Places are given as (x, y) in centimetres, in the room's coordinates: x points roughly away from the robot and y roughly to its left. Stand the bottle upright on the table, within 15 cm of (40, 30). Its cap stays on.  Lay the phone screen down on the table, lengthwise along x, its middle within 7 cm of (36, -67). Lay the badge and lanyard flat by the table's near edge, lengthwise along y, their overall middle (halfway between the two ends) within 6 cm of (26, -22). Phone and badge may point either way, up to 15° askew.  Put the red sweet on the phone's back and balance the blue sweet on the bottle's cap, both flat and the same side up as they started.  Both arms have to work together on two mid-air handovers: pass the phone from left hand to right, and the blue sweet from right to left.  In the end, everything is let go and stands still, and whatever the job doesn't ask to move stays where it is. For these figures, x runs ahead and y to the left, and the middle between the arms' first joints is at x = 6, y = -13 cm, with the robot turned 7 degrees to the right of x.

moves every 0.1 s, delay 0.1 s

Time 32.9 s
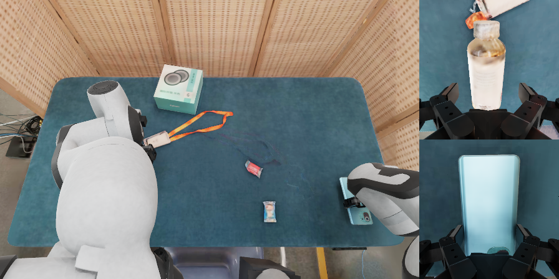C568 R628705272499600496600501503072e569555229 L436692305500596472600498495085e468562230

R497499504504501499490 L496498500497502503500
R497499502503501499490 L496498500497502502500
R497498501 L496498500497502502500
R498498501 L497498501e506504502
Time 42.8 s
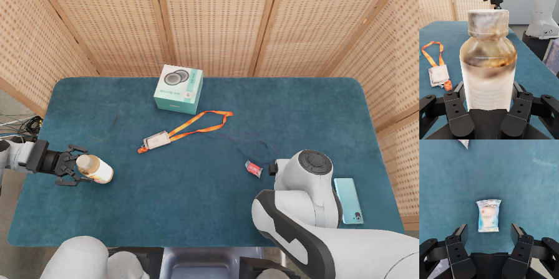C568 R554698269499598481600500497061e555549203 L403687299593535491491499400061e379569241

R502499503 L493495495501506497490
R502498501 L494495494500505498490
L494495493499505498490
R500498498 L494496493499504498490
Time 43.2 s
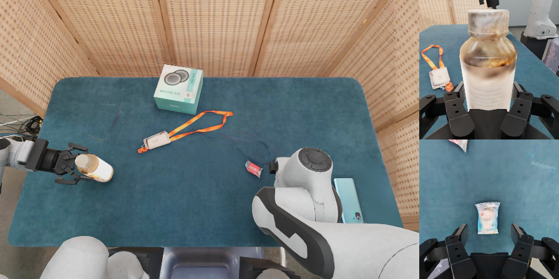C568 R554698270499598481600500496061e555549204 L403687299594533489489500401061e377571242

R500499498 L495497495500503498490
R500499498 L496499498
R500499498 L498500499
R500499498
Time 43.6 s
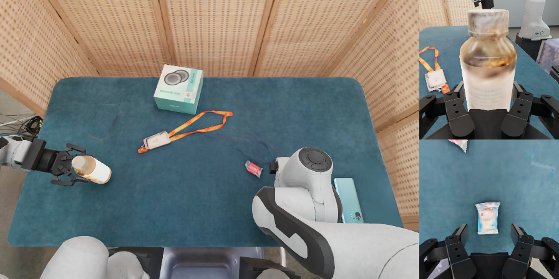C568 R554698270499598481600500496061e555549204 L401686298594532486485500401061e377571242

R500499498
R500499498
R500499498
R500499499
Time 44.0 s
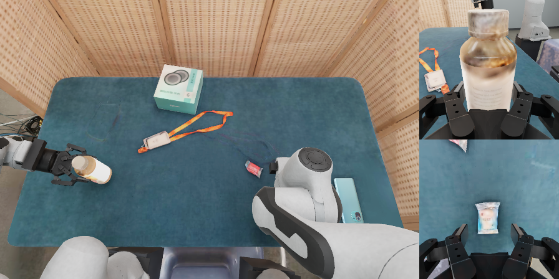C568 R554698270499598480600500496061e555549204 L401686298594531486485500401061e376572242

hold
hold
hold
hold
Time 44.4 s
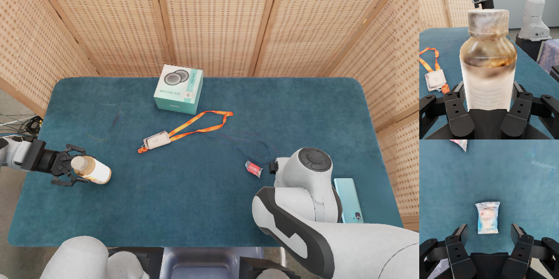C568 R554698270499598480600500497061e555549204 L401686298594531486485501401061e376572242

hold
hold
hold
hold
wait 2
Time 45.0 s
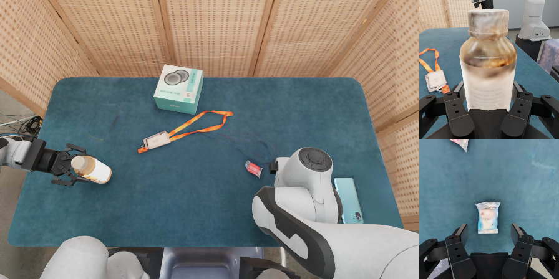C568 R554698270499598481600500497061e555549204 L401686298594531486485501401061e376572242

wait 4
R500507500 L500504500
R499514500 L500508500
R499523501 L500513500
R498531502 L500517500
R499535503 L500521501
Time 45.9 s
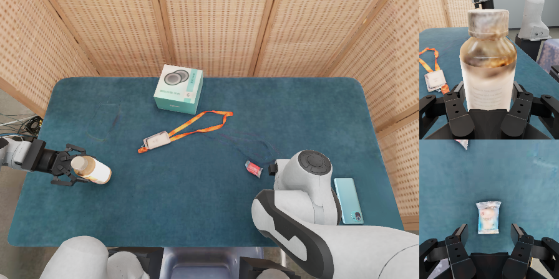C568 R554700269499598482600500497061e555549205 L401686297594531486485501401061e376572242

R499537503 L501523501
R499532504 L500522501
R500527505 L500520502
R501520506 L499517502
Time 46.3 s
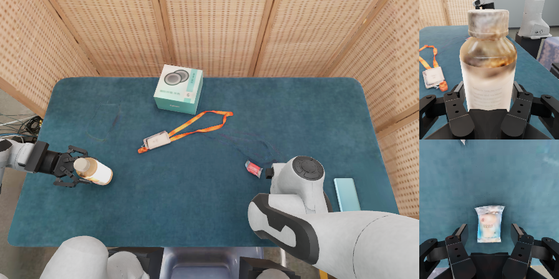C568 R553707268499598482600500498061e554550215 L401690297594532486485500401061e374574242

R501514508 L499515503
R501511509 L498512503
R500509509 L498511503
R500508509 L498510503
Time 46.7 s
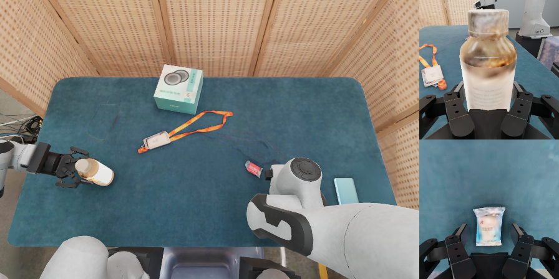C568 R553709268499598481600500498061e553550219 L402691297594531486485500401061e373575242

R500508509 L498510503
R500508508 L499509503
R501508507 L500507503
R501508503 L501505502
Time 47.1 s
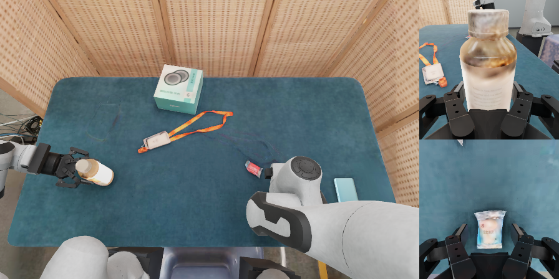C568 R553710270499598482600501497061e553551220 L401693297594532487486501401061e372576243

R501506501 L501502502
R501504499
hold
R500498499
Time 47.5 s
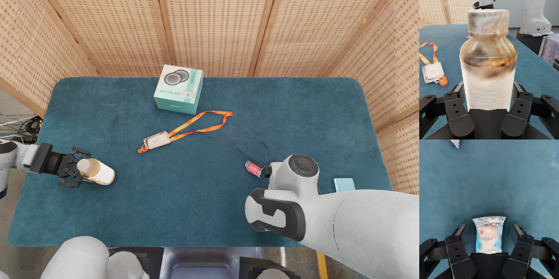C568 R554712270499598480600500497061e552552225 L401694298594531486485501401061e372577244

R499497500
R499497500 L500499498
R499497500 L500499499
R499497500
R499497499
R499497499
R499497499
R499497499
R499498498
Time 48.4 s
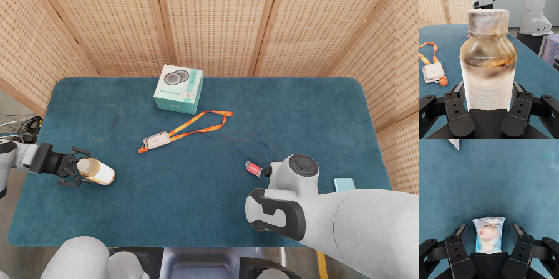C568 R554712271499598481600500497061e552552225 L401694298594531486485501401061e372577244

R499499497
R499500496
R500500496
R500500497
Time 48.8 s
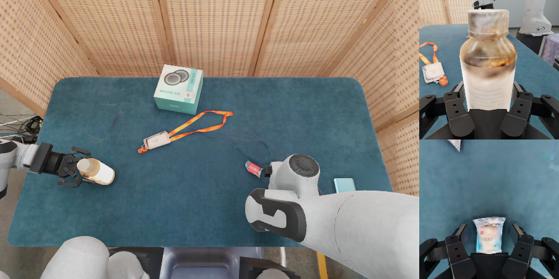C568 R553711271499598481600500497061e552551224 L401694298594531486485501401061e372577244

hold
hold
hold
hold
R500500500500500500490 L501499499500500500524
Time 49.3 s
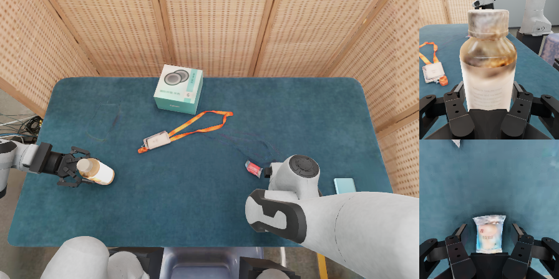C568 R553711270499598481600500497061e552551224 L401694298594532486485501401061e372577244

R500500500500500500490 L501499499500500500524
R500500500500500500481 L501499498500500500524
R500500500500500500490 L501500499500500500515
R500500500500500500470
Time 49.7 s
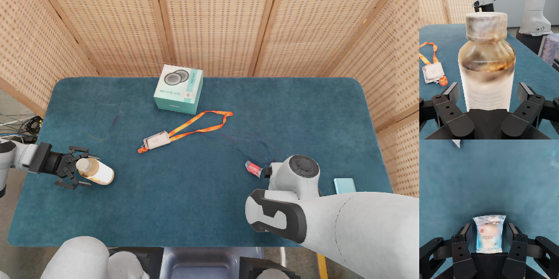C568 R553711270499598481600500497046e552551223 L401693298594532486485501401083e372576244

R500499500500500500479 L501502500
R500499500500500500480 L501502500
R500500500500500500485 L500502501
R500500500500500500485 L500502501
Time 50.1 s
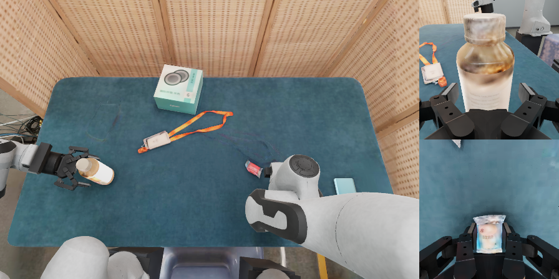C568 R553711270499598481600500497036e552551223 L401694297594532486485501401085e373576244

R500500500500500500485 L500502501
L500502501
L500502501
L500502501
L500502501
L500502501
L500502501
L500502501
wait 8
R500490500 L490496503
R500480500 L480493504
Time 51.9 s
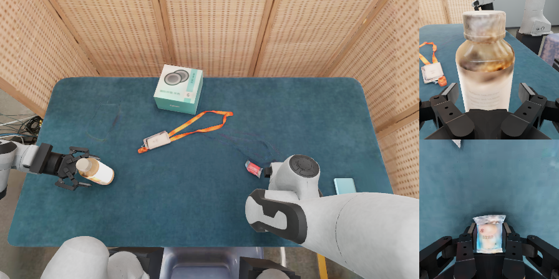C568 R553711270499598481600500497036e552551222 L401694297594532486485501401085e372576244

R495467504500504500490 L469484506
R490457508501508500490 L462476506499501501500
R480450515500516500490 L461462504498501502478
R470447521500523500490 L464451503497500503478
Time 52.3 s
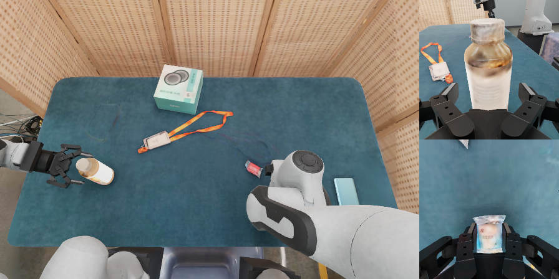C568 R551704270497598479600502493036e553550213 L394690300594532488487503401084e372576242

R457449529499531501490 L474435501497500505480
R446453534498537501490 L483422499497499507494
R440457537496540502490 L497415499497498509500
R437461538495542502490 L509412500498497510500
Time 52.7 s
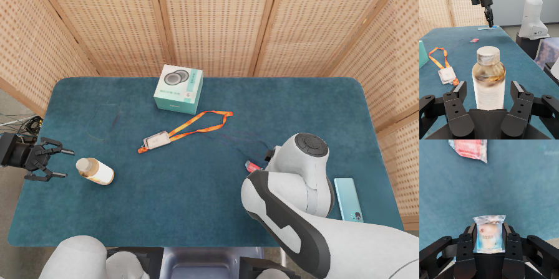C568 R539688277487597481593505463036e554549200 L386675300593535489487503401063e377570239

R437462539494543502490 L528423500498496510500
R438463540494544502490 L544437498498495509500
R438463540494544503490 L564457497498494509500
R438463540494544503490 L578472496498494508500
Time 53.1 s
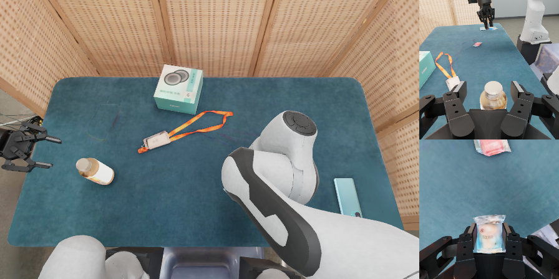C568 R519675287476596486568506427036e553549199 L390654302590543490488502401063e395558234

R439465539493543503490 L588485496498493509500
R440466539493543503490 L592493497498493511500
R447472536494538503490 L594497497498493512500
R453478534494533502490 L594497497499493513500e604496460
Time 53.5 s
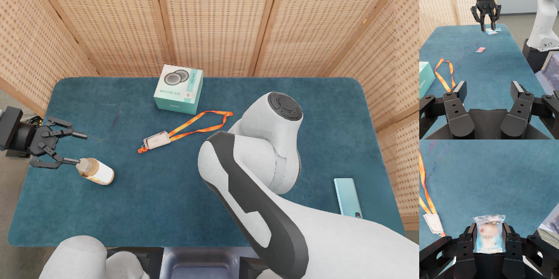C568 R501663296466594494530505405036e551549198 L414649303588547493492501400063e418551230

R465488528496525501490 L592497498500493513500e599504451
R474495524496519501490 L591495498501493513500
R483501519497512500490 L588493498502493512500
R490505516498508500490 L584493498502493511500
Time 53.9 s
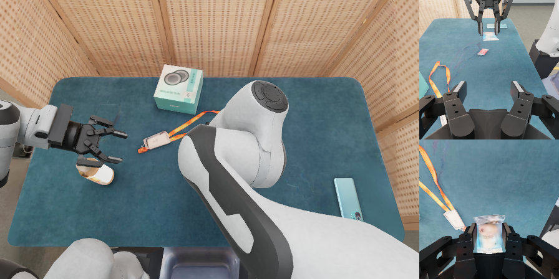C568 R492656301464593499507502400036e550549199 L442649304583555495495498400063e442551222

R493506514498505500490 L573494498502494510500
R494506512499504500490 L563495498502494509500
R494506512499504500490 L546495499502495506500e530518456
R494506512499504499490 L533494500503495504500e519514465
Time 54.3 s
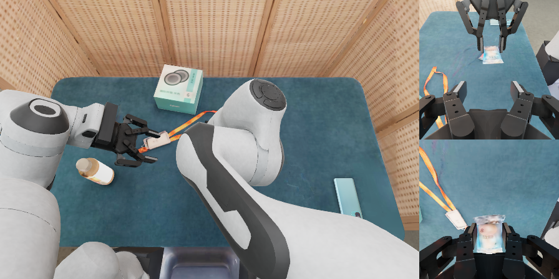C568 R491656302463593500504501400036e549549200 L464649304578563497498498400063e459556209

R494505510 L520493500502496501500
R495504507 L512493500502497500500
R497503504 L508492501501497499500
L507492501502497498500
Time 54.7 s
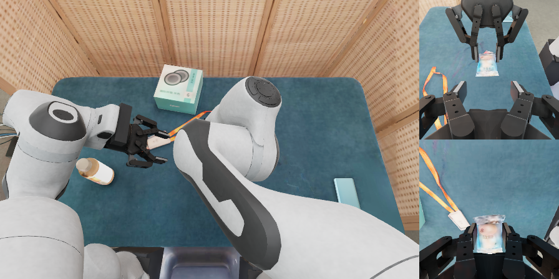C568 R489657305463593500501500400036e548549203 L469649304575566499499499400063e462558204

R502499499 L508492501502497498500
R503498498 L508492501502497498500
R503498498 L506492499
R503498498 L504494498
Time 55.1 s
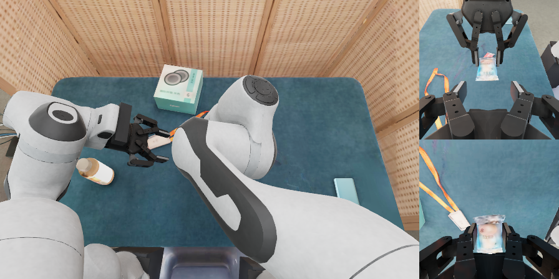C568 R489658305463593499501500400036e548549205 L470648305577564500501499400063e462558203

R503498498 L502496498
R503498498 L501498499
R502498498
R502498498
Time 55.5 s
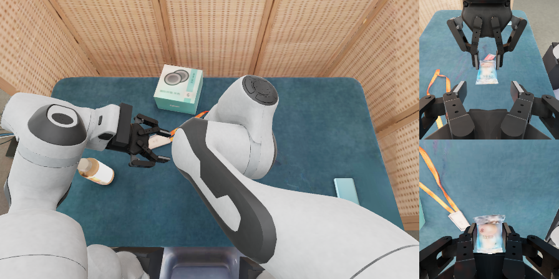C568 R489658305464593499501500400036e548549205 L471647304576565502502501400063e463559200

R502498498
R502500497
R502501497
R502502497
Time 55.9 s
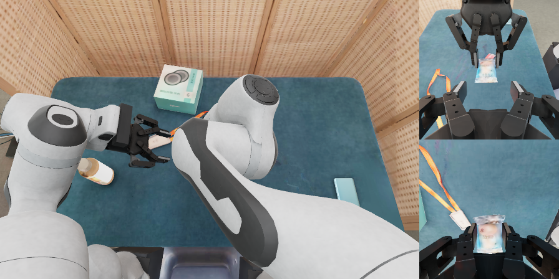C568 R489657305464593500501501400036e548549204 L471647304576565503503501400063e463559200

R502502497
R501501498
hold
hold
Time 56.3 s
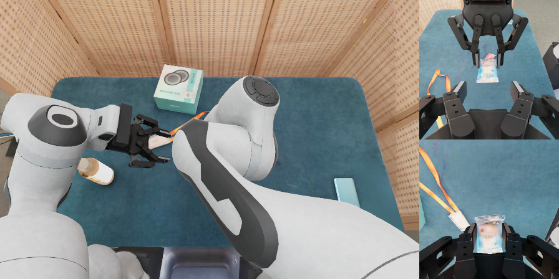C568 R489658305464593500501500400036e548549204 L471647304576565503503501400063e463559200

hold
hold
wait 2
L506505501
L511509501
